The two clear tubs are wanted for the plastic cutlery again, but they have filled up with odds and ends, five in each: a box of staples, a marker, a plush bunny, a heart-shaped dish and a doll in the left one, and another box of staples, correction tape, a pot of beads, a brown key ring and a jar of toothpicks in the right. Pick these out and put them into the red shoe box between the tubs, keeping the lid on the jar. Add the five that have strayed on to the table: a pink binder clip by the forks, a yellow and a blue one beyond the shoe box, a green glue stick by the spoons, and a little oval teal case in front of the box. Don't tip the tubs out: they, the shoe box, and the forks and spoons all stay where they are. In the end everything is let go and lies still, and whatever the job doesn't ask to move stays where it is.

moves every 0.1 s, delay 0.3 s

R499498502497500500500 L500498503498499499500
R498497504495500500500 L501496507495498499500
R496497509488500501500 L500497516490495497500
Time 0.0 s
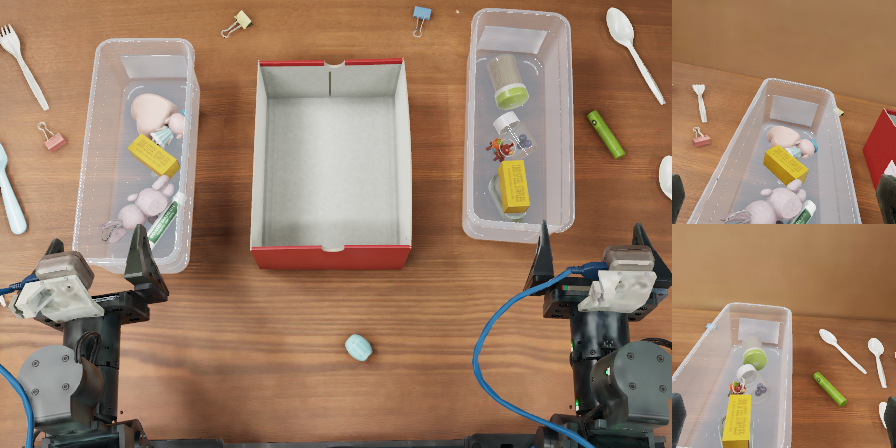C572 R571680310508510599599490493095 L433685306489511599598482513095

R495491513486501501500 L499491523489491496500
R495491518483502501500 L496489528487488494500
R496494519481503501500 L493490530486485493500
R497494520480504501500 L492488533487484491500
R497491521482504500500 L494489534488484490500
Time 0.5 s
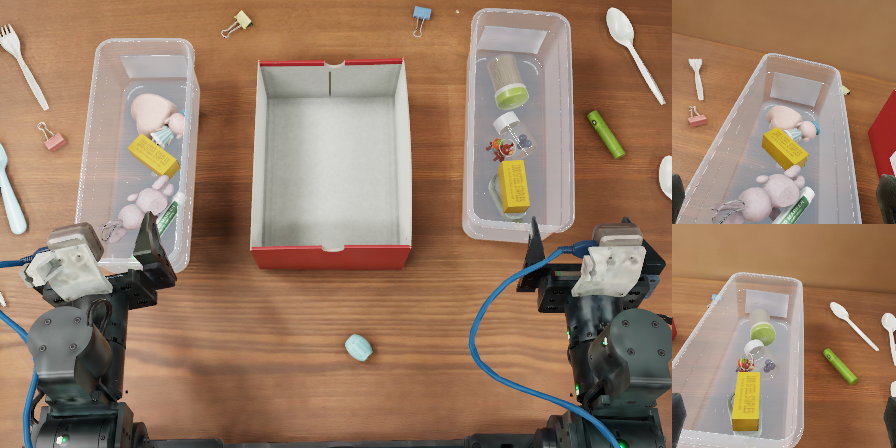C572 R569683313505528596599490497095 L435689311488528595597483517095

R496490521483504500460 L495490534488484489460
R495491521483504501460 L497491535488485488460
R495491522483504501477 L497489537489485487477
R494490523483504501494 L498490538490486485495
R493491524483503501500 L499493538490486484500
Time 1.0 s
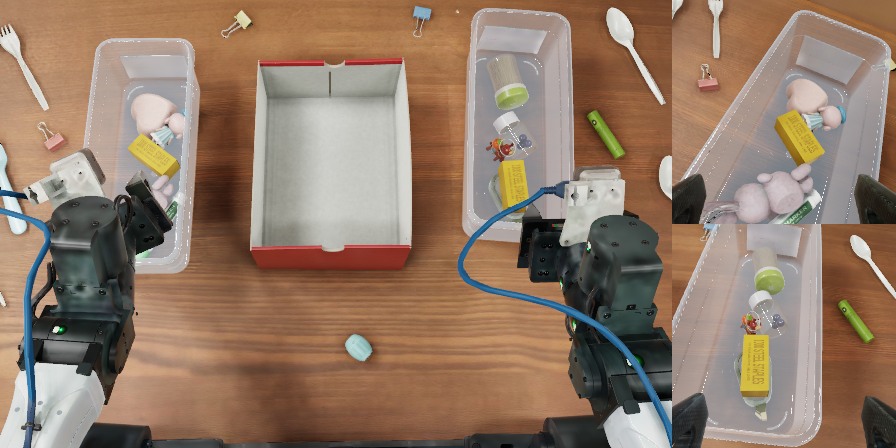C572 R566687319507561579599488500065 L434691323477556580590482539065

R493493524483503501500 L500495538490486483500
R493494524483503501500 L501499536490487482500
R492497523483502501500 L501503534491487481500
R491500521483502501500 L502510529492488480500
R491501519484502501500 L502514524493489481500
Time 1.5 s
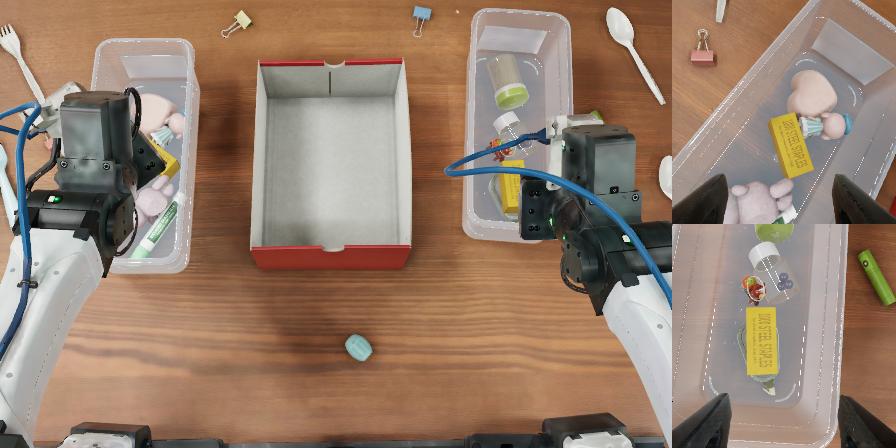C572 R565691325509583555599488501051 L434691334476575562581480556051

R492499517490501501500 L503512517496491485500
R492502516491501502500 L503508512498494489500
R492503513490501502500 L502504509500495492500
R493506512490501502500 L500503508500496494500
R493503511493501502500 L499502507500497495500
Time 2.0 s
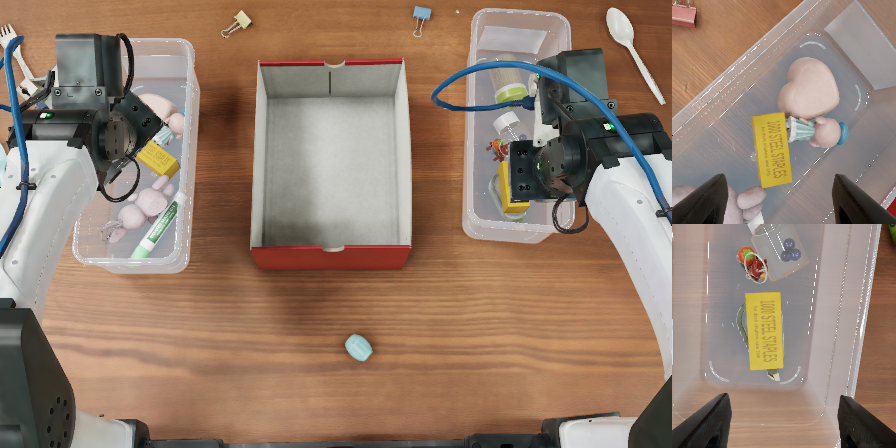C572 R563694330512596526599487502051 L434697343486588545566475570051

R494501509496501502500 L499499507501498496500
R495501509497501501500 L499497507501498497500
R496504507497501501500 L499496507
R496505507496501501500 L498497507
R496503507497500501500 L498497507
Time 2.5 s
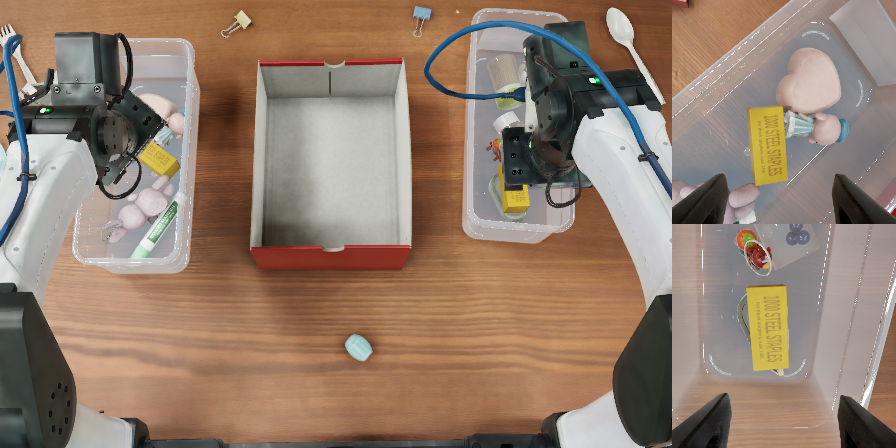C572 R562698332512598513599487502051 L435700343489590543563473572051

R496500508 L499498505
R496498507 L500499503
R496497506
R497497506
R496497506
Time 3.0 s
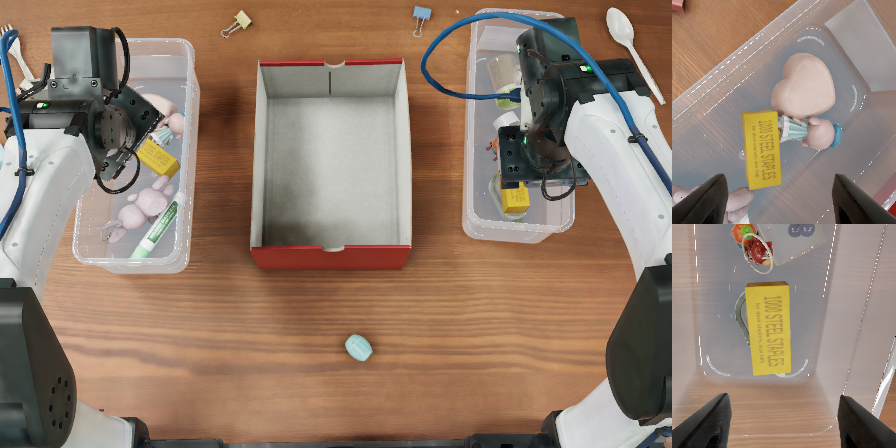C572 R562700332513599507599487502051 L435699345490589544562471573051

R497497506
R497498505
R498499503
hold
hold
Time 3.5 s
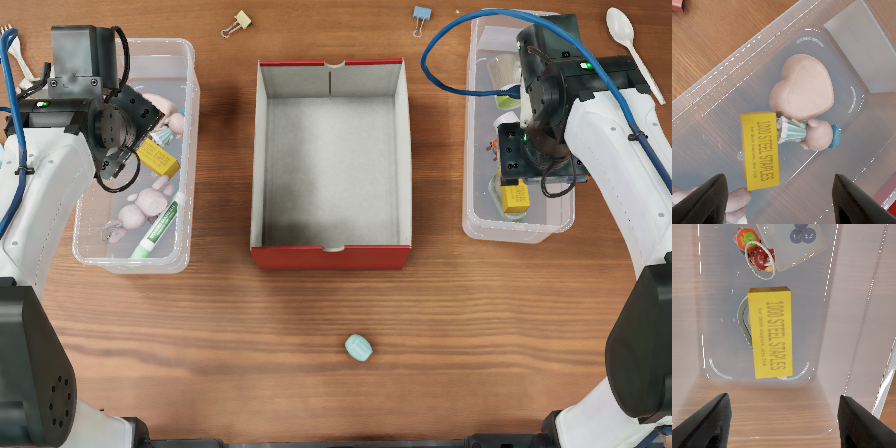C572 R562700333512599508599488502051 L435699345490589544561471573051

hold
hold
L500512501
L501525503
L501537501
L501547493496500501500
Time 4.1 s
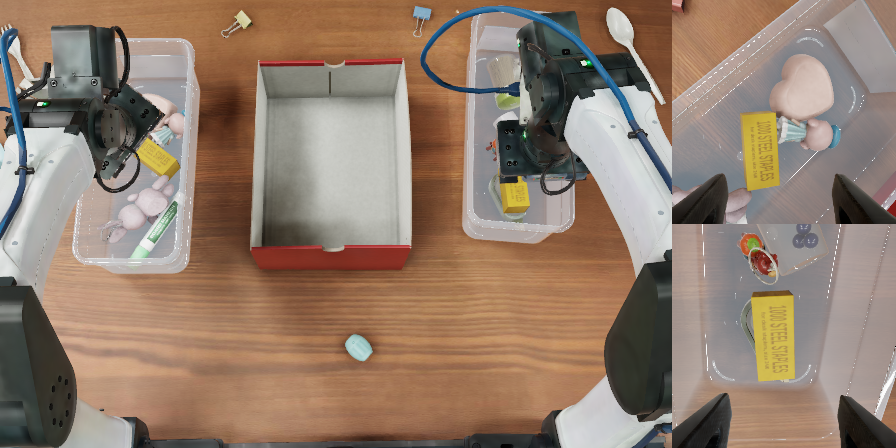C572 R562700334512599508599488502051 L435699346490589544561471573051

L502536490496500501500
L502522489496501500500
L502510491
L502508492
L502508492
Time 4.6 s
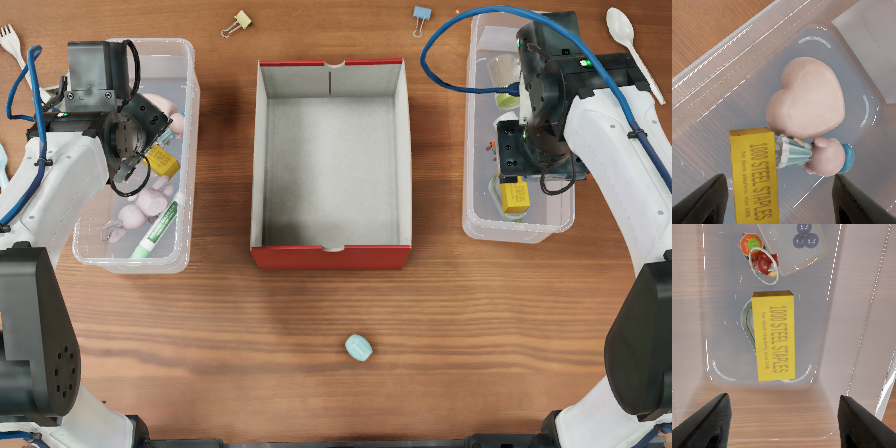C572 R562700334512599508599488502051 L435709349490588546561469573051

L502508492
L501520494
L501532496
L501534495
L501531493496500500500
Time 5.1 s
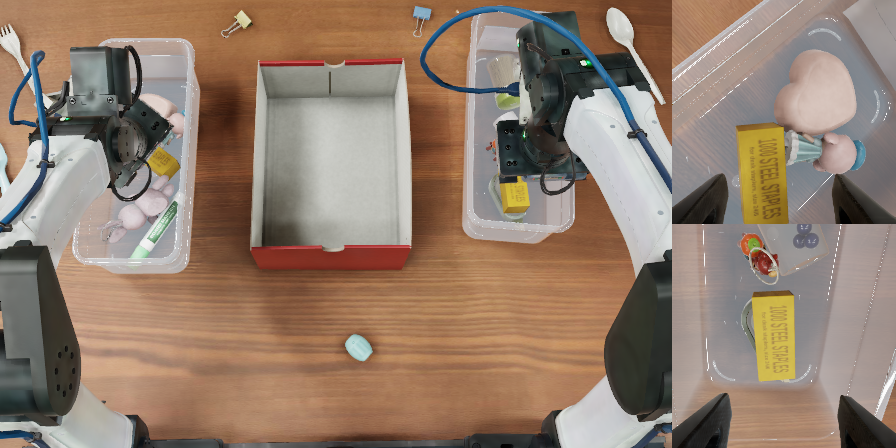C572 R562700334512599508599488502051 L435710347490589545561470573051

L501516496
L501507498
L501505498499500501460
L501506498499500501460
L501506498499500501471
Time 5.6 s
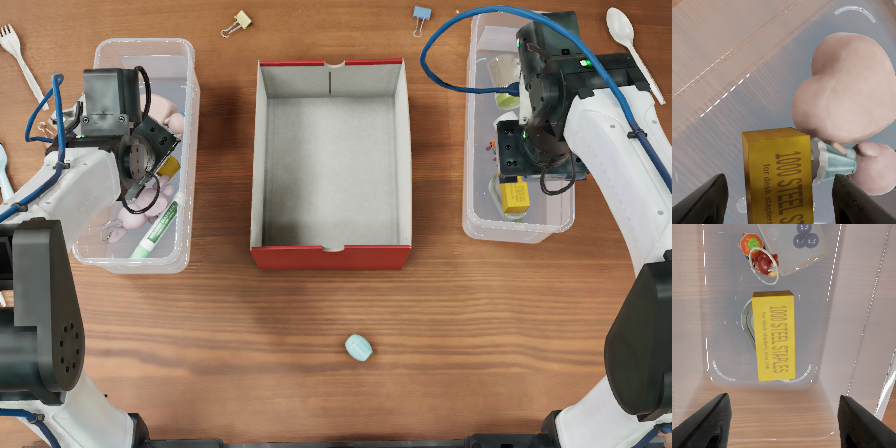C572 R562700334512599508599488502051 L435720347490589545561470573051

L500506497499500501471
L500504498499500501471
L500503499
L500490507503500501490
L500478514507500501490
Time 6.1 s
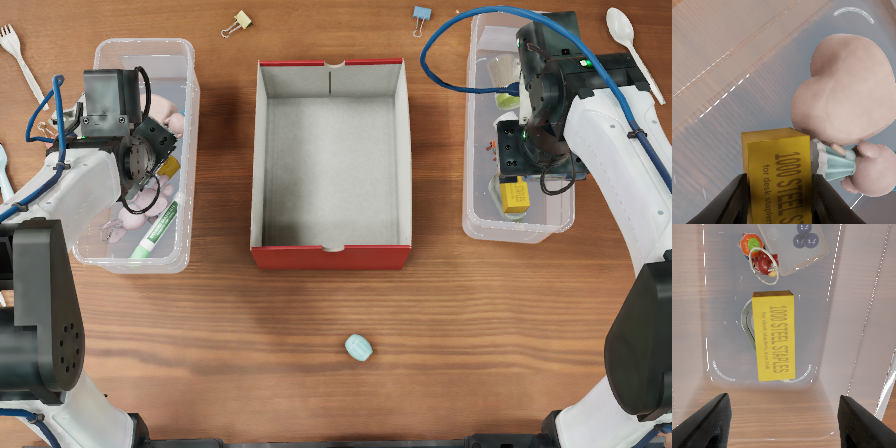C572 R562700334512599508599488502051 L435720347490589545561470573030

L500457513507500501490
L501436512508500501490
L501416513509499502490
L501428517511498502490
L500429514510496502490
L506435504505494503490
L513428502504492504490
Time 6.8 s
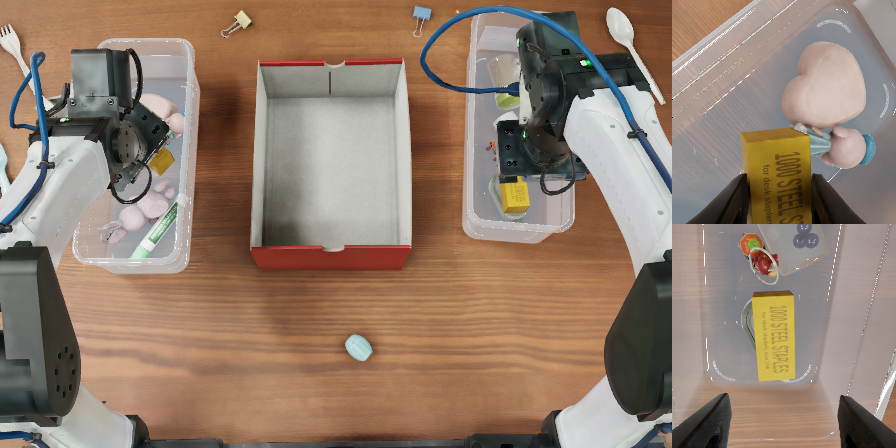C572 R562700334512599508599488502051 L435708347490589544561470573030

L524432507506491504490
L531444506506489504490
L535461503506488504490
L536471501506487503490
L536481501504487503490
